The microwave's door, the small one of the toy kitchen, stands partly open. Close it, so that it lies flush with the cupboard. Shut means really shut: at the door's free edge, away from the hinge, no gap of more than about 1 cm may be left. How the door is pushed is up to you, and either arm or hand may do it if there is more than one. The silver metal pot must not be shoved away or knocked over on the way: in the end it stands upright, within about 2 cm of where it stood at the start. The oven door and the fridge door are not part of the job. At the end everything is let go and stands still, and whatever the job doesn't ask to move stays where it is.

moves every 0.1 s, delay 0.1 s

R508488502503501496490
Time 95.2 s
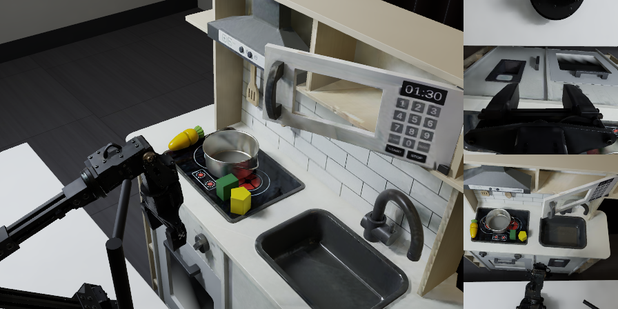C537 R474642395511599506437502577053

R515477505506502492490
R522467506508504488482
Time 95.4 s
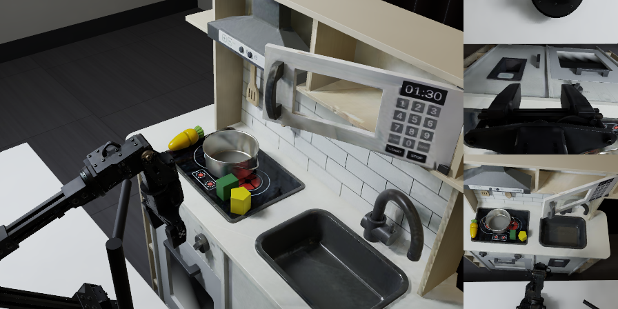C537 R475639395515599508438503578046

R526465507509504487487
R528464509510504486481
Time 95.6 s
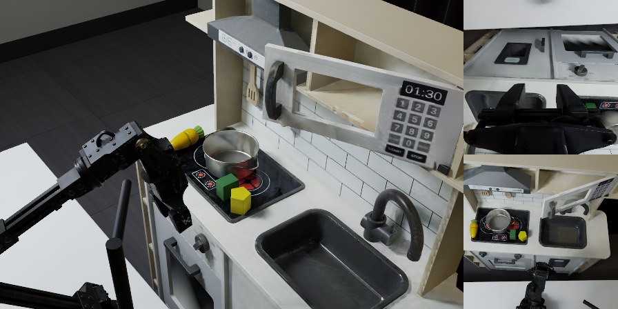C537 R479632396525596513441505581035

R528464510510504487487
R528464511510504487482
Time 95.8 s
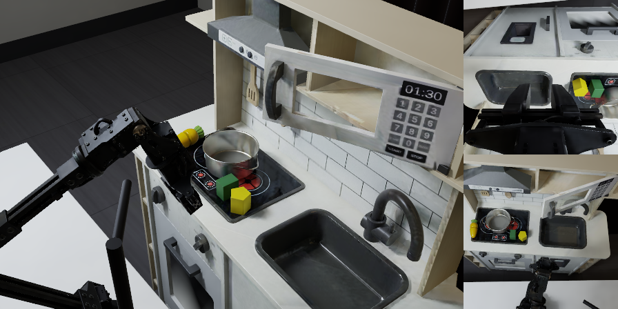C537 R484624397536591518445506583023

R530465512511504487488
R531464513511504487492
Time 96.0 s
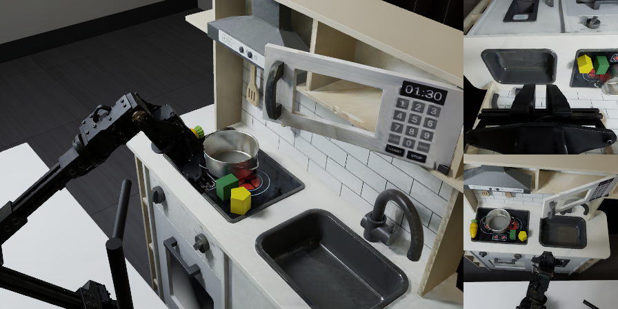C537 R489616398547585523447506585011

R532463514510504487500
R532465518509503488500
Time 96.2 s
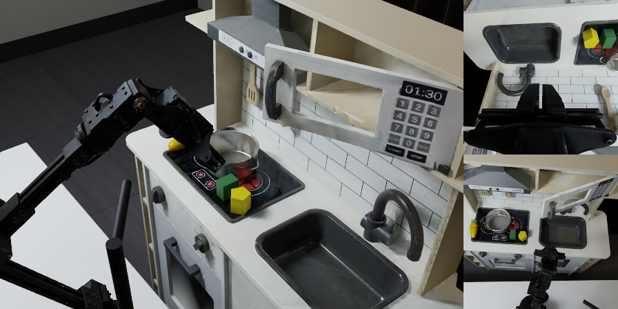C537 R495607400557578527451505587005

R532467520509503490500
R529474523507502492500
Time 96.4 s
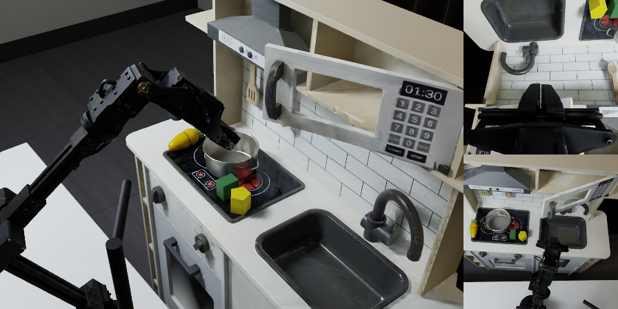C537 R500599402565569531455503589004

R526481525504501494500
R521491530502498497500
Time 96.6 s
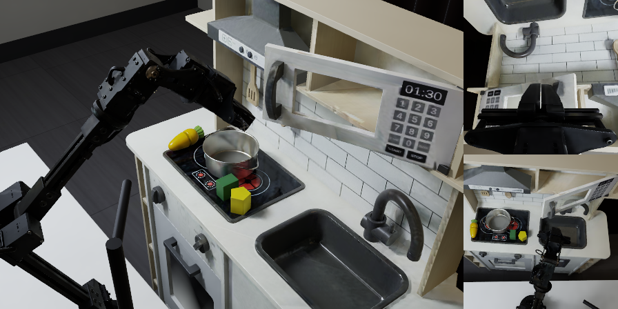C537 R505593405570563532458501591004

R518498534501497499500
R517503536501495500500
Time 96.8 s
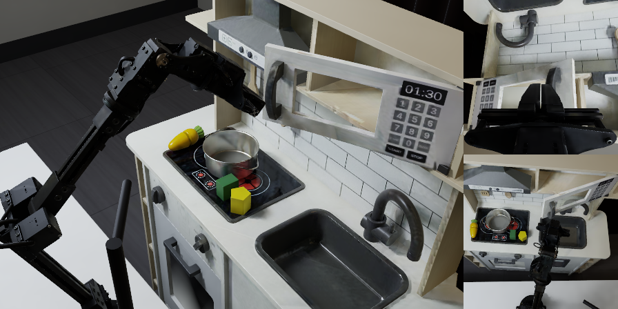C537 R509591409572561533458501591004

R519505539500493500500
R522506539500493500500
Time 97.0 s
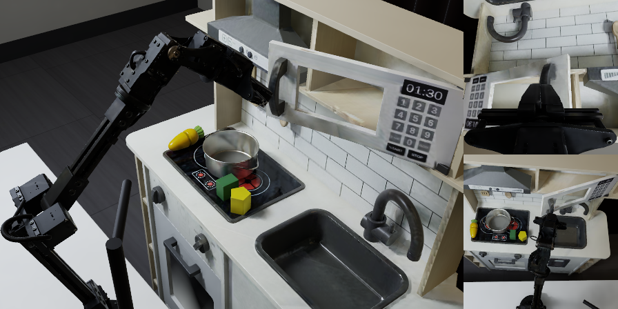C537 R511590415572559535456500590004

R523507538500493500500
R516507528500494500500
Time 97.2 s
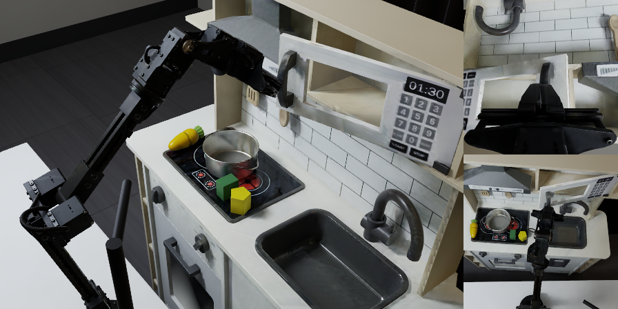C537 R515590421572558538453501588004

R514508524499495501500
R513505523500495500500
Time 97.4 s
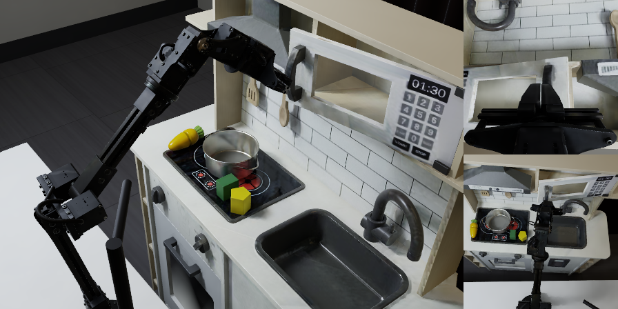C537 R519590424572557539452501588004

R513506524500495501500
R511506521500495501500
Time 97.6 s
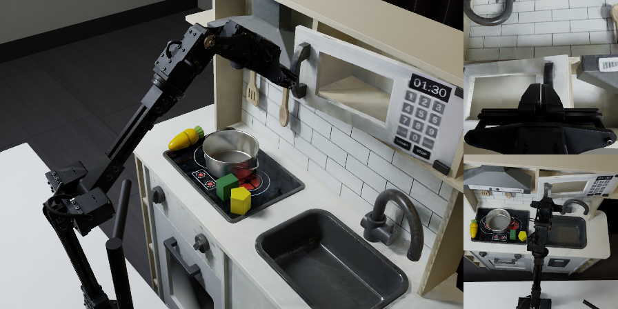C537 R521590426572556540451501587004

R508506519500495501500
R507506517500496501500
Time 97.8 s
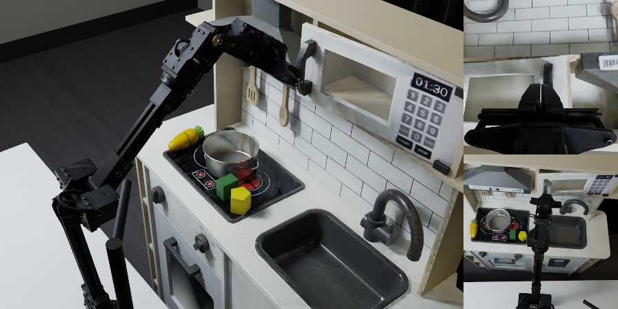C537 R523590428572556541450501587004

R506505515499497501500
R506506516499497502500
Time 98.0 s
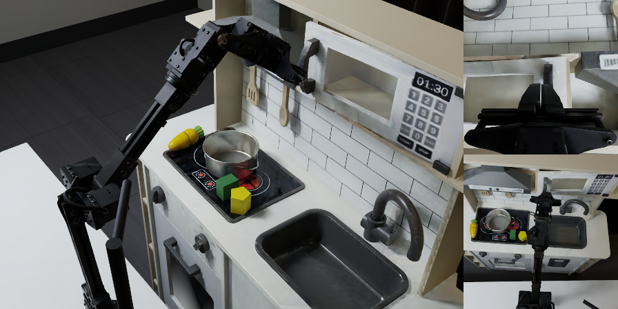C537 R525590429572556542449501586004

R506506515499496502500
R506506515499496502500
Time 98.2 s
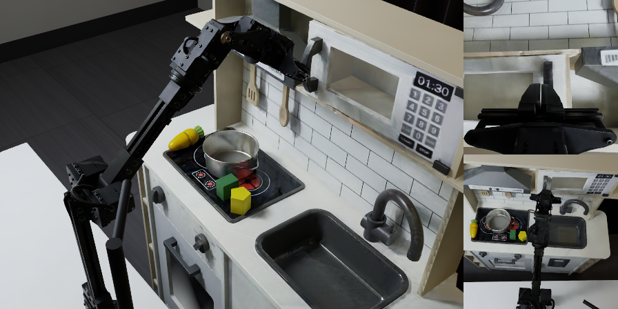C537 R526589431572555542449501586004

R504507513499497502500
R501507511499498502500
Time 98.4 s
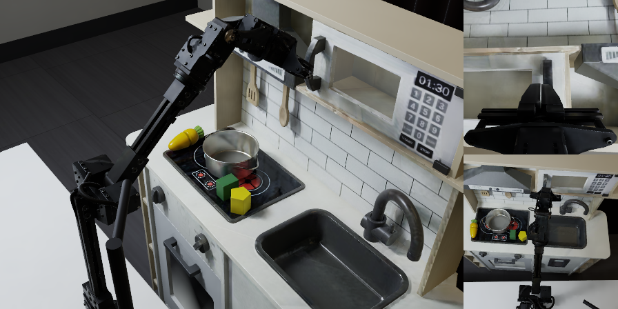C537 R527589432572554543448501586004

R501507510499498502500
R501508510499497502500
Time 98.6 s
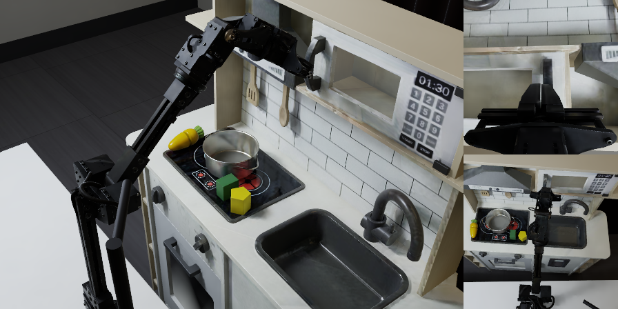C537 R527588432572554543448501586004

R501508510499497502500
R500508510499497503500
R500507509499498502500
R500508510499498502500
R500508510499497503500
R500508509499497502500
R501508510499498502500
R500507509499498503500
R499507509499497502500
R500508510499497502500
R500507509499498502500
R500507510499498502500
R500506509499497502500
R500507509499497502500
R500508510499497502500
R500507509499498502500
R499507509499498502500
R491500504499497503511
R482493498499497503511
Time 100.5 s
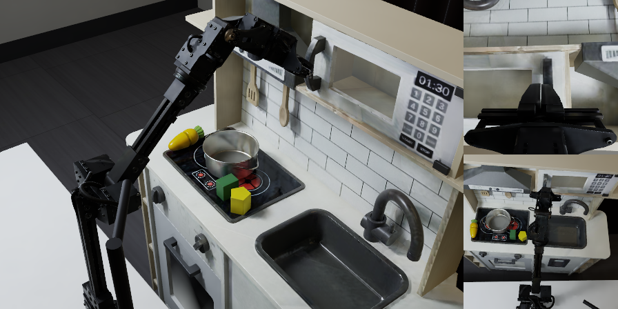C537 R527588432572554543448501586006

R476486494499498502540
R473482491500497501539
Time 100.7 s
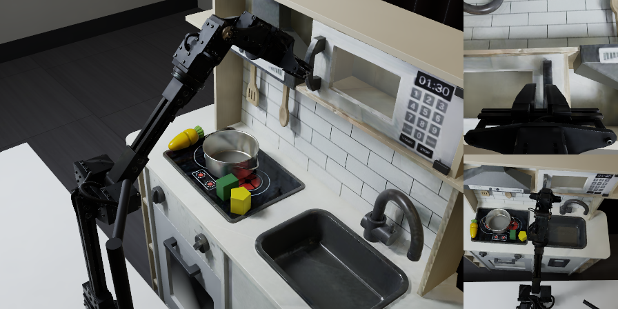C537 R524588431571556542448500586020

R474481492501497500526
R477483492500498499507
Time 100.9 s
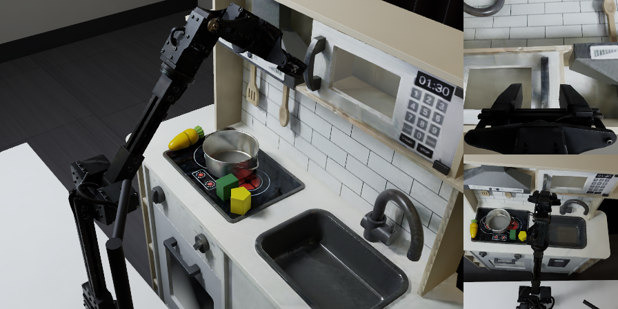C537 R520584428570556543448500585048

R486492499
R494499503
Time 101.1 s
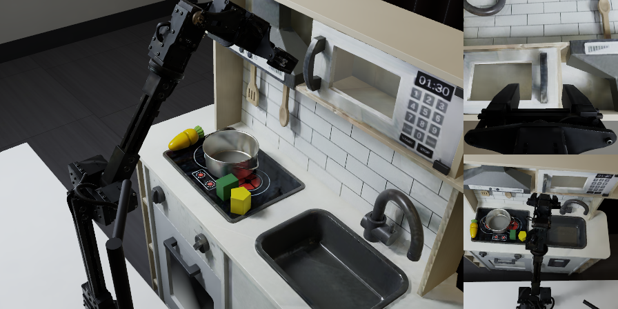C537 R516581426571556544448499585052

R497502505
R498503505
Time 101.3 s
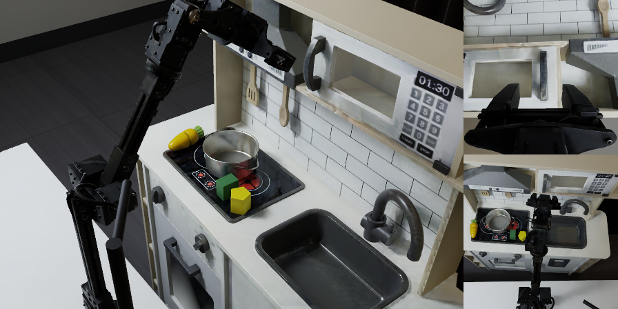C537 R515580426571555544448499585052

R498503505
R497503505
R497502504
R498501504
R498502505
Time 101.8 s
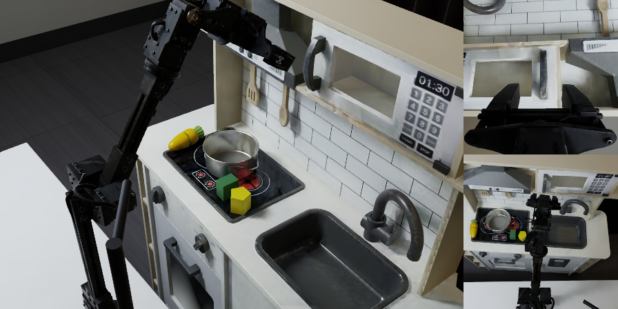C537 R515580426571555544447499585052

R498503506
R499503506
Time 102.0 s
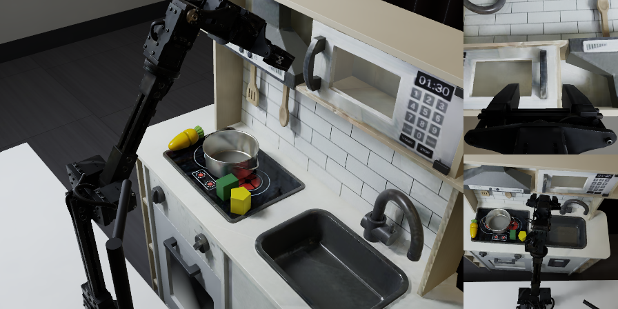C537 R515580425571555544447499585052

R498502506
R499504506
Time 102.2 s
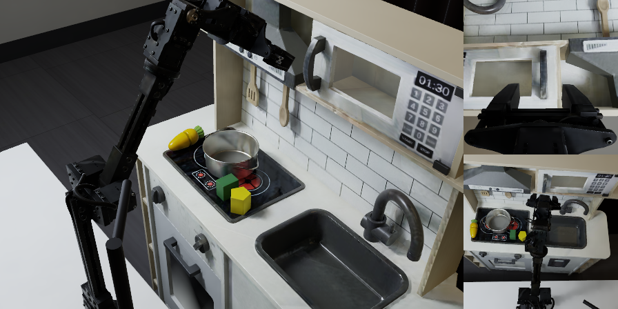C537 R515580425571555544447499585052

R499504506
R498503505
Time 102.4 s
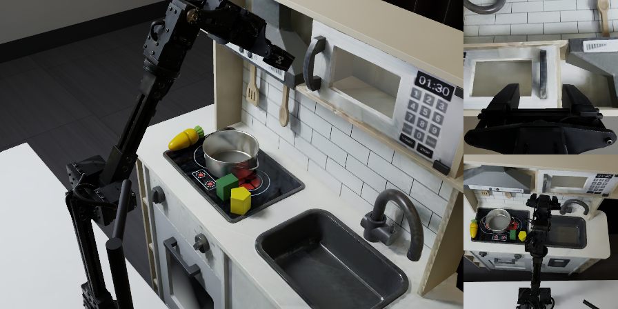C537 R515580425571555544447499585052

R499503505
R498503505
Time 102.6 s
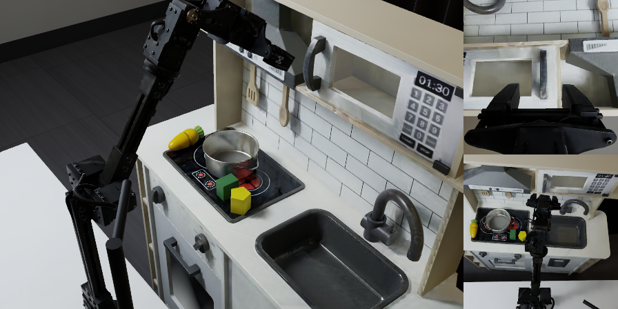C537 R515580425571555544447499585052

R499504506
R499503506
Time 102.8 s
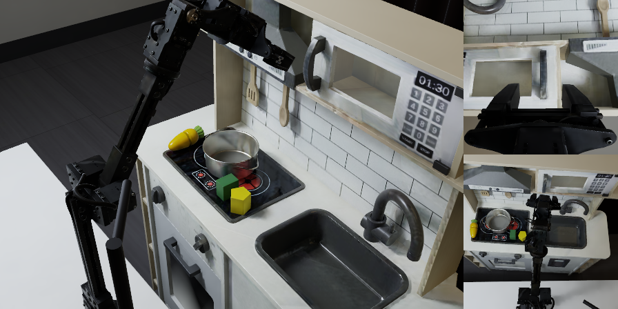C537 R515580425571555544447499585052

R499503505
R499504505
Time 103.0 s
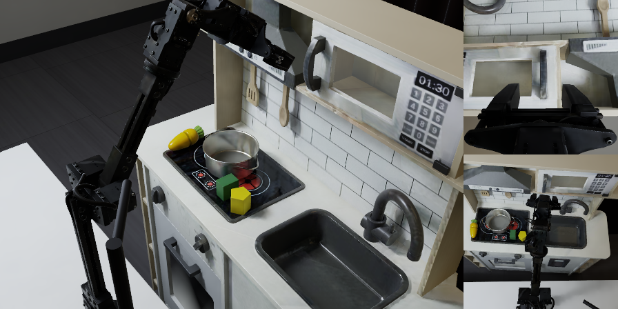C537 R515579425571555544447499585052

R499504506
R499503506
done
